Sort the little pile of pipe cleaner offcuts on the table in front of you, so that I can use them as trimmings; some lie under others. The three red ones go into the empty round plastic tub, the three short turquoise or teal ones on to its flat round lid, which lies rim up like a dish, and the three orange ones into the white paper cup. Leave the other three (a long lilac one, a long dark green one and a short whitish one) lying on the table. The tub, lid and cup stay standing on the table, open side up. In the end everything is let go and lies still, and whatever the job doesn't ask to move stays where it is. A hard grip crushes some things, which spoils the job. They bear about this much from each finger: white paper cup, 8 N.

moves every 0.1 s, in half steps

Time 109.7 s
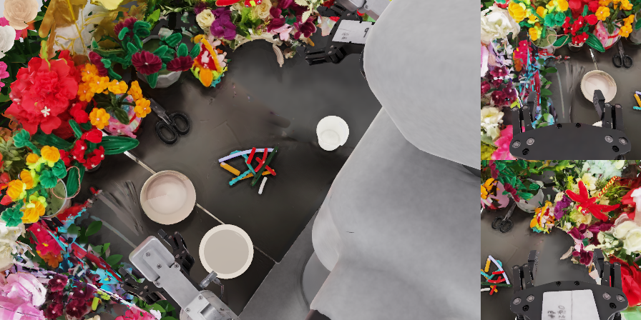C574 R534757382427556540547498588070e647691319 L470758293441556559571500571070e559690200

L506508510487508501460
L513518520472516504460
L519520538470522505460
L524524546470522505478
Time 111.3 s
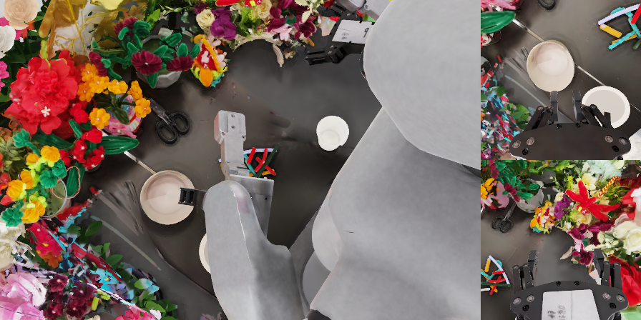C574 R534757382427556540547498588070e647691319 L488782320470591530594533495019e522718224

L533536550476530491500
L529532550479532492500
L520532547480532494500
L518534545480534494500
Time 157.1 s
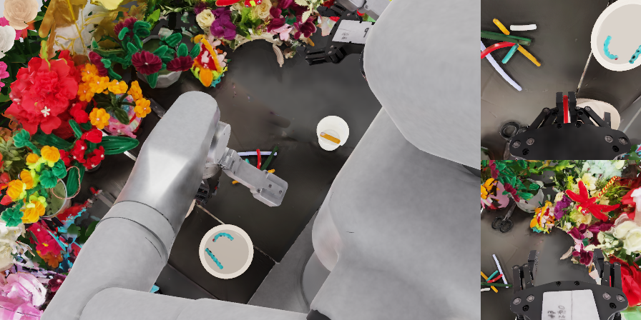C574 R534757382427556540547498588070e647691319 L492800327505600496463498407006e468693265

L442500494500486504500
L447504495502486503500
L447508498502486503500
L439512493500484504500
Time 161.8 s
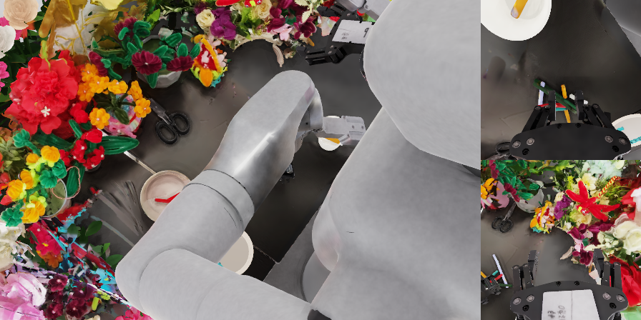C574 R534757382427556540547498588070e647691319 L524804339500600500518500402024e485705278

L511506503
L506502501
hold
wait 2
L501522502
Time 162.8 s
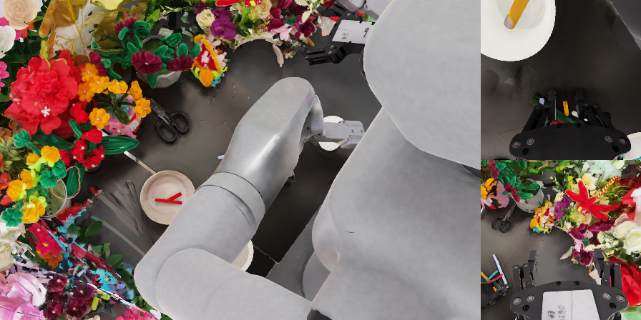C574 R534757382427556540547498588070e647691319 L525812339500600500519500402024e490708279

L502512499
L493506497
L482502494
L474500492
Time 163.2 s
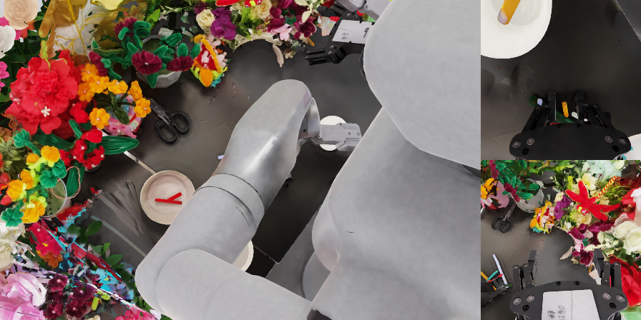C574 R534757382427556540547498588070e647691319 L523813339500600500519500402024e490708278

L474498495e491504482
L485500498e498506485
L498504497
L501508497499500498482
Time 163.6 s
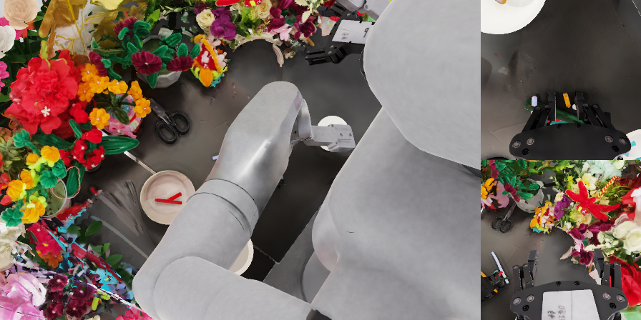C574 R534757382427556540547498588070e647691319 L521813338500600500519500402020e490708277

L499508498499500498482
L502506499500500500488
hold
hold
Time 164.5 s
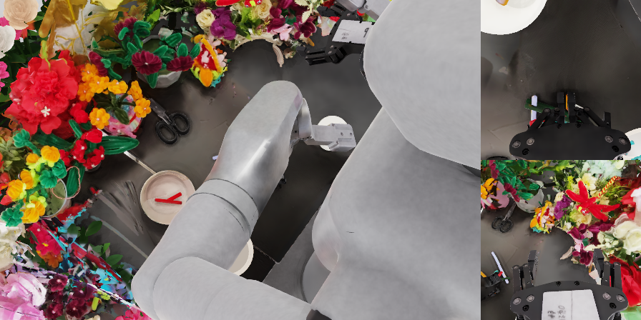C574 R534757382427556540547498588070e647691319 L521811338500600500519500402004e489708277

L501460502
L507458507
L511458510
L509474506
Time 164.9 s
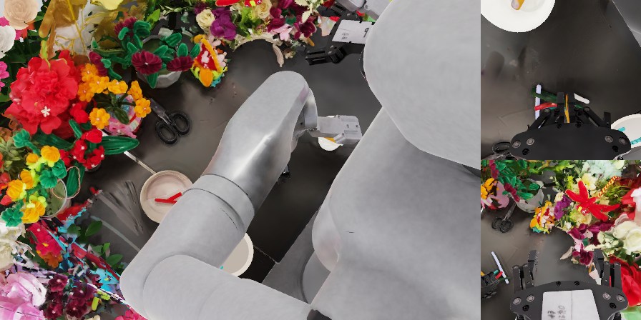C574 R534757382427556540547498588070e647691319 L523804339500600500519500402004e486706277

L503490505
hold
hold
L507490515501516497500
L515480528504532495500
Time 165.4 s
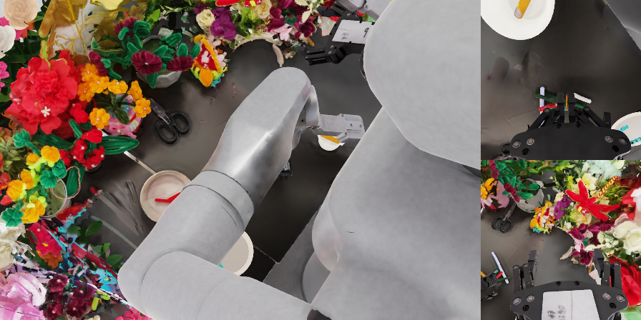C574 R534757382427556540547498588070e647691319 L524802341502600501511500401004e486705279

L527470544505536497500
L538468550505536497500
L527478535503524498500
L532488525504522500500
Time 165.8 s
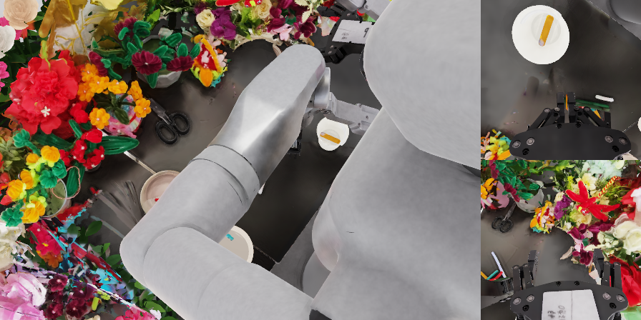C574 R534757382427556540547498588070e647691319 L530798349505600503490503401004e487702285

L546494521504528500500
L544492518503522498500
L535498511503518498500
L532502506503518498500
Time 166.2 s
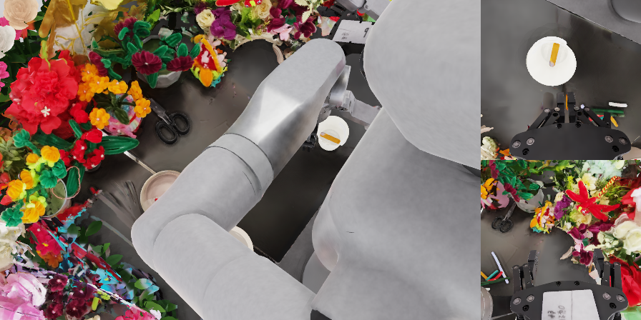C574 R534757382427556540547498588070e647691319 L539797352507600505475506403004e490701289

L536500506503518498500
L528500504502514499500
L524500504502510499500
L518502503503512501500
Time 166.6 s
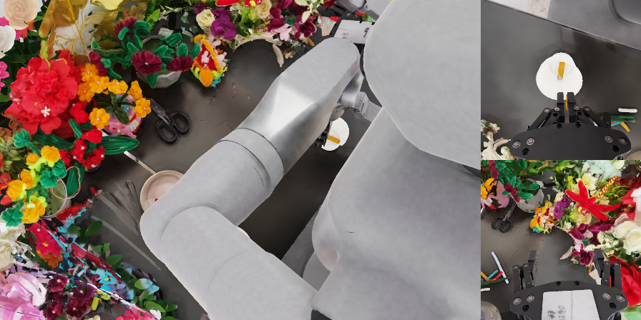C574 R534757382427556540547498588070e647691319 L544797353508599506466508406004e493701291

L515502502503514501500
L514500500502514499500
L515500502501512497500
L515500505503512498500
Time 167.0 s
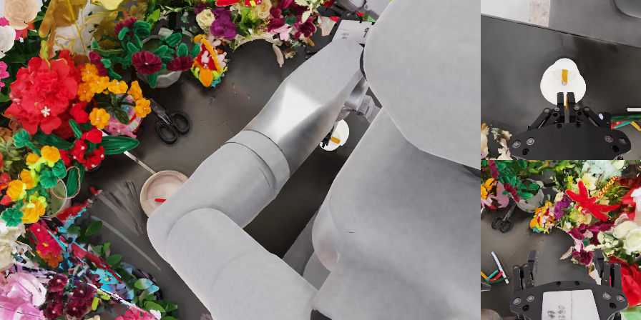C574 R534757382427556540547498588070e647691319 L547797353509599507456510411004e494702291

L515500502503508498500
L507498500
L506498499
hold
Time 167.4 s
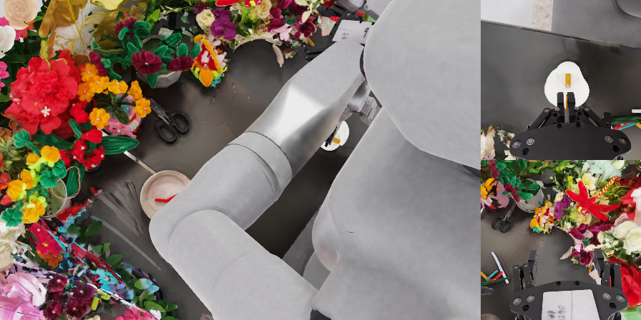C574 R534757382427556540547498588070e647691319 L548797354510599508454511412004e495703290

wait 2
L502506499
L502512499
L500514500
L500512500
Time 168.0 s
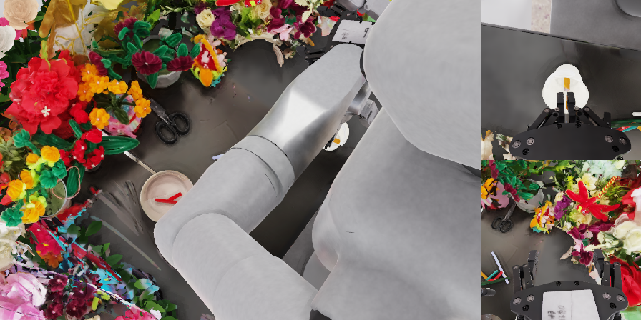C574 R534757382427556540547498588070e647691319 L548799353509599508454511412004e496705290

L501512502
L499514503e519516488
L502514499
L501514497
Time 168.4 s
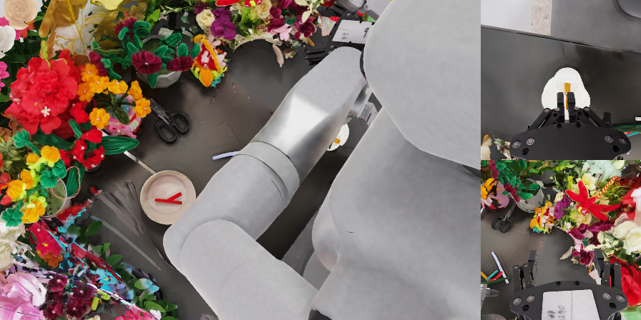C574 R534757382427556540547498588070e647691319 L548801353510599508454511412004e499707288

L498514501
L498514501e522518486
L502508499497500499514
L501504497497498499512
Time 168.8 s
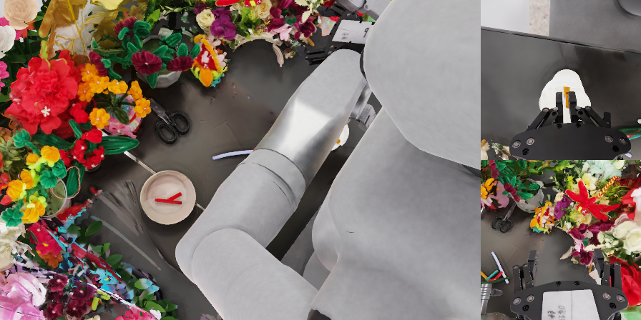C574 R534757382427556540547498588070e647691319 L548804353509599507453511412011e502710286

L500502500499498498508
hold
hold
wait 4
L500486500
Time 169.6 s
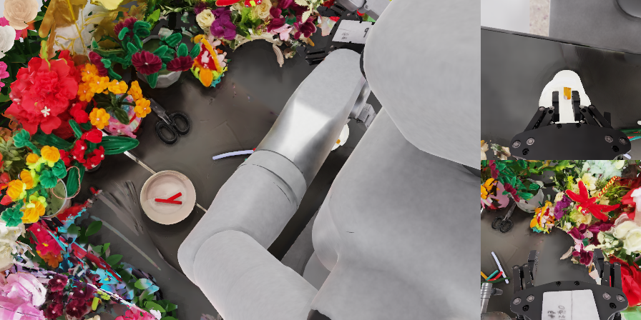C574 R534757382427556540547498588070e647691319 L548803353510599507453510412015e502710285

L500472500
L494456501501516502500
L487450501502530503500
L466468498501536506500
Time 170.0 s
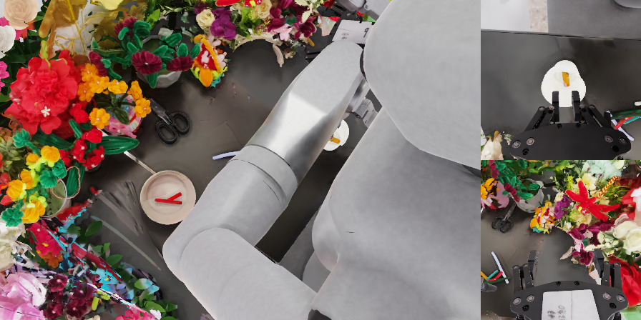C574 R534757382427556540547498588070e647691319 L546796353509599506442510419015e497707286

L450488491501538506500
L440498487500538507500e450466507
L440498487500538507500e451464509
L438498491501538509500
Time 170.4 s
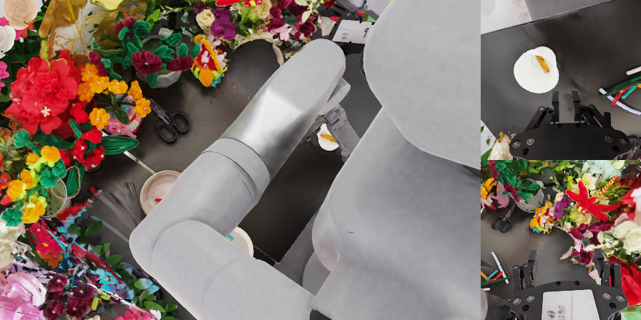C574 R534757382427556540547498588070e647691319 L536795351507600504422508438015e488701287

L437500490500538507500
L439500489501538506500
L439500489501536506500
L440504487499536506500
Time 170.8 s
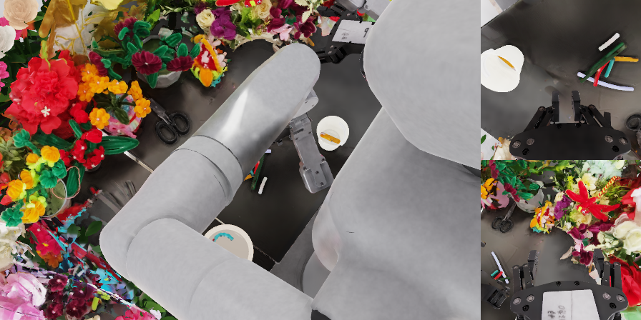C574 R534757382427556540547498588070e647691319 L525795349505600503408506461015e482696287

L446504489499534506500
L460504492499522506500
L471512492499518506500
L478518495499520503500e503510493
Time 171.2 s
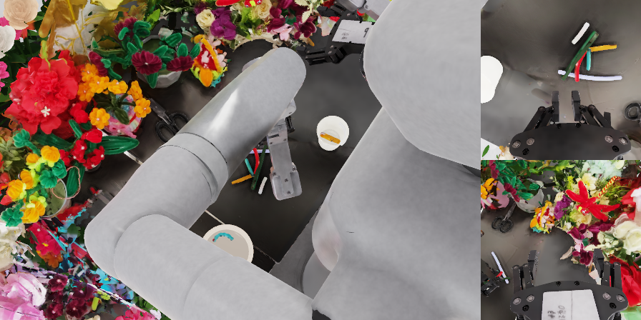C574 R534757382427556540547498588070e647691319 L517797347502600502403502478015e479693287

L478518495499518503500e506512491
L487514494498512501500
L491510496498510501500
L491510496498512501500
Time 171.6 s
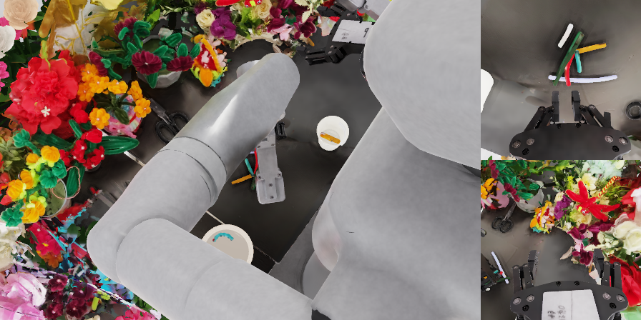C574 R534757382427556540547498588070e647691319 L515799346502600501401502487015e479694286

L489510497499516503500
L487510498499520503500e506504501
L489510497498520504500e506506501
L498508497498510501500
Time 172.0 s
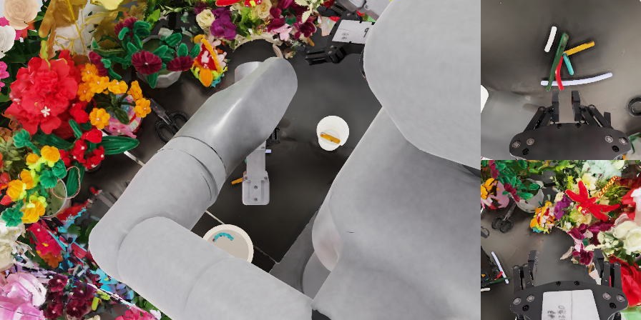C574 R534757382427556540547498588070e647691319 L512801346500600500400500499015e480694287

hold
hold
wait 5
L501518506
L502536511
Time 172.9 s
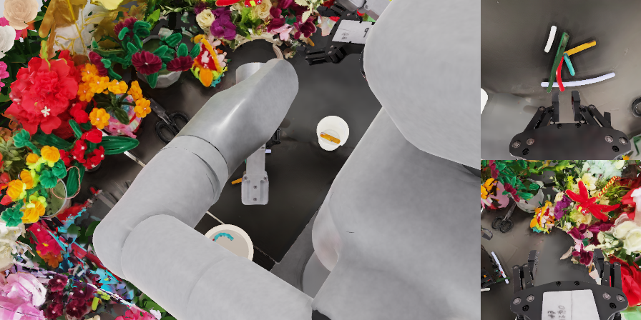C574 R534757382427556540547498588070e647691319 L512804347500600500400500500015e481695288

L501540506
L500536500
L499524498
L499514498
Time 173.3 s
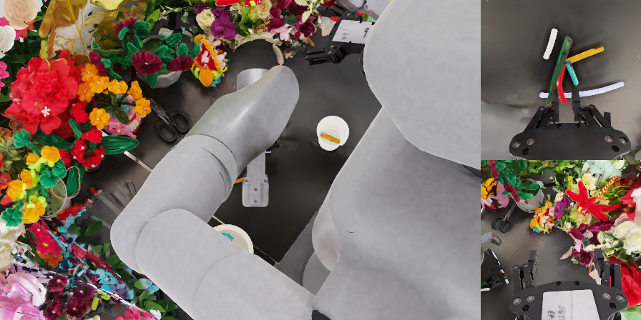C574 R534757382427556540547498588070e647691319 L513810347500600500400500500015e485697289

L500506500500498500490e507512493
L500506500500498500490e506514491
L502504499499498498494
hold
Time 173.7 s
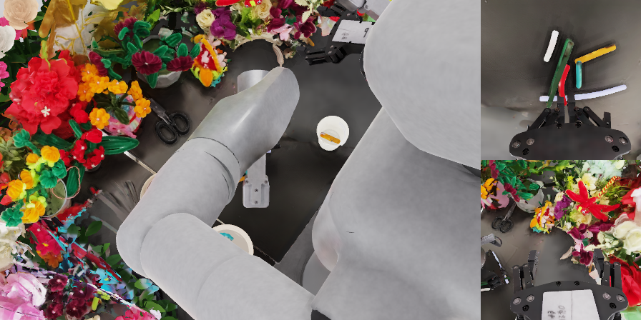C574 R534757382427556540547498588070e647691319 L513811347500600499400500499004e486699289

hold
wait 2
L500494512
L500490519
L500486523
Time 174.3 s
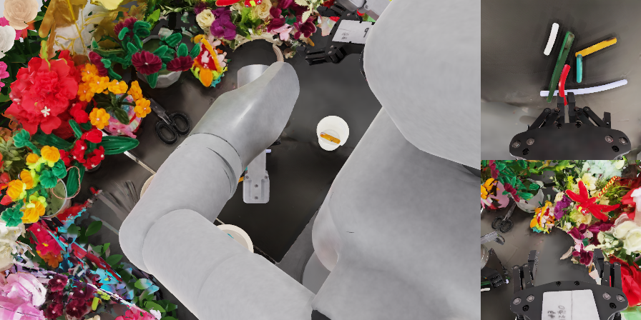C574 R534757382427556540547498588070e647691319 L513810349500600499400500499004e487698290

L498488523
L498484515
L498480508
L498466513
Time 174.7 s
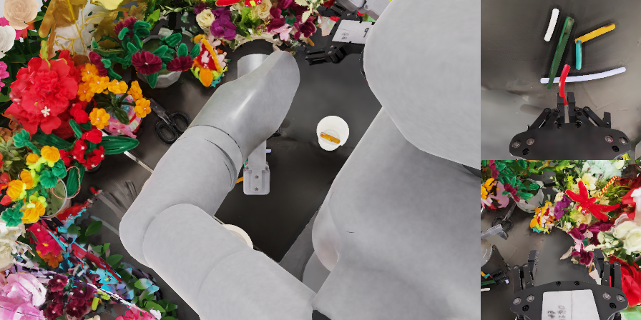C574 R534757382427556540547498588070e647691319 L513806352500600499400500499004e487697291

L497458521
L497470518
L499488510
hold
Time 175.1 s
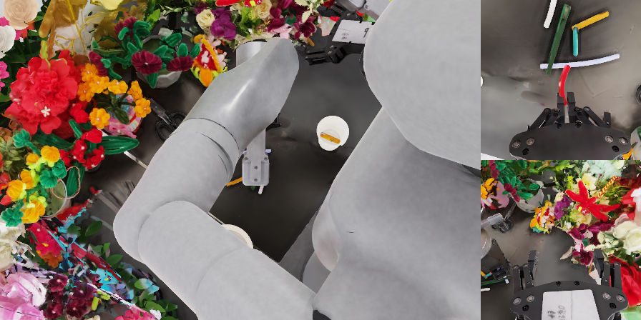C574 R534757382427556540547498588070e647691319 L513802354500600499400500499004e485695292

hold
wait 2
L480492487503492501500
L459488471503486501500
L440486460500484500500
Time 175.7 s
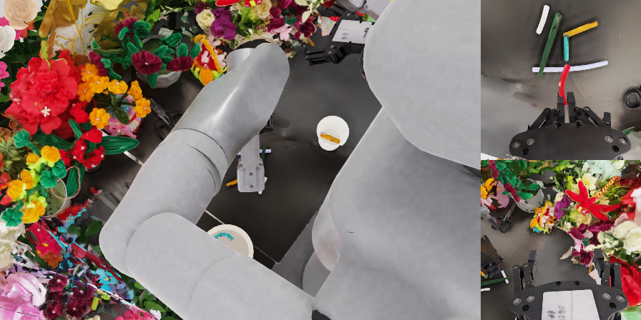C574 R534757382427556540547498588070e647691319 L508800350500600500400500493004e481695287

L438484461500486500500
L442482463500488500500
L441486461500488500500
L438490461500488500500
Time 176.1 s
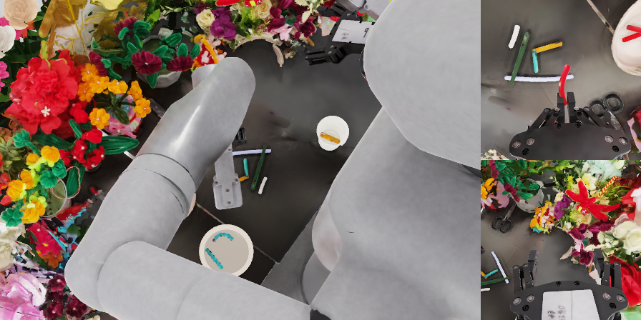C574 R534757382427556540547498588070e647691319 L496797343500600500401500485004e473693278

L440492460500488500500
L442496460500488500500
L440498460500488500500e468476463
L440500460501488502500e471474464
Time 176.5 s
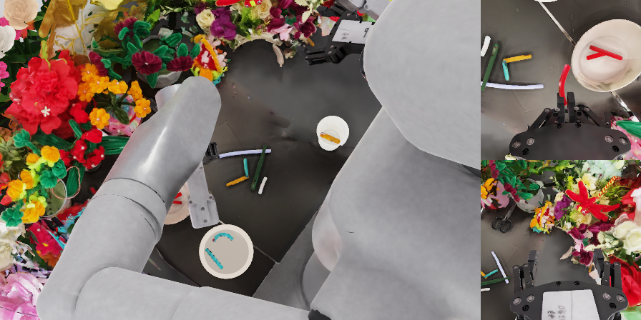C574 R534757382427556540547498588070e647691319 L485797335501600500403501476004e467690270

L441504461499490503500
L452510464498490501500
L459512469500492500500
L464510473500492500500
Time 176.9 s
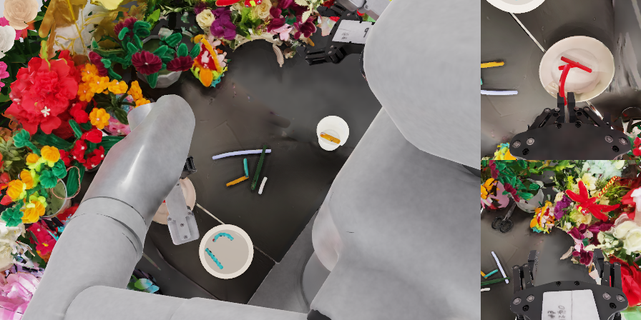C574 R534757382427556540547498588070e647691319 L476798329501600500404501470004e464687265

L473508479498494501500
L484512489498494501500
L494518494500494500500
L500520496500494500500
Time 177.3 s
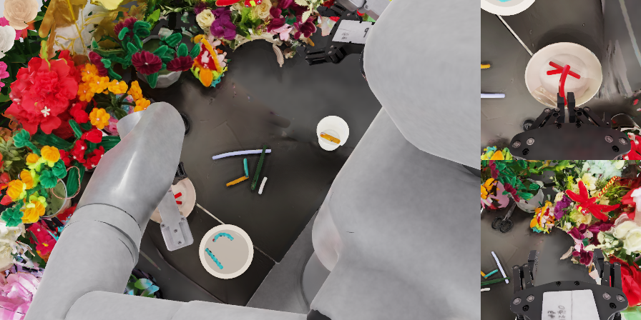C574 R534757382427556540547498588070e647691319 L473800328500600500406500467004e464688264

L501518494
L500516496500496500500
L500516496500494500500
L501516497
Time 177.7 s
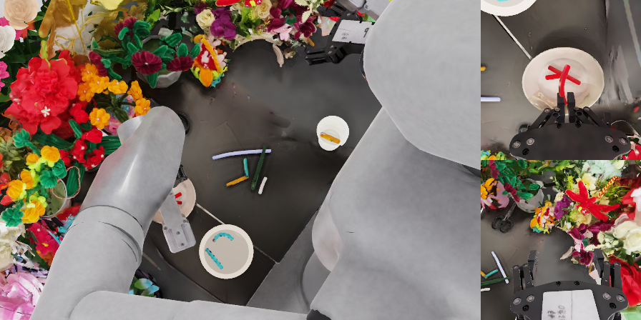C574 R534757382427556540547498588070e647691319 L473803327500600500407500463004e465689264

L502510499500498500511
L502506499500500500511
L501502497500500500508
hold
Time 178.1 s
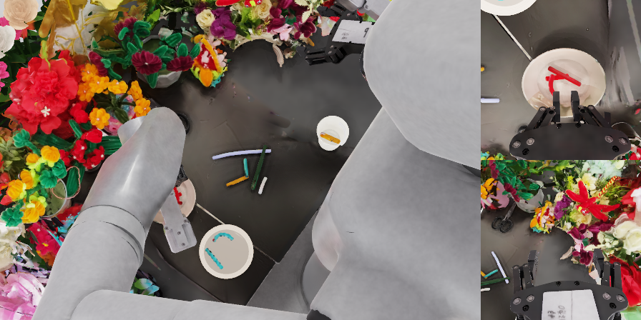C574 R534757382427556540547498588070e647691319 L473804327500600500407500463014e465690264

hold
hold
hold
hold
L514484503498506501500
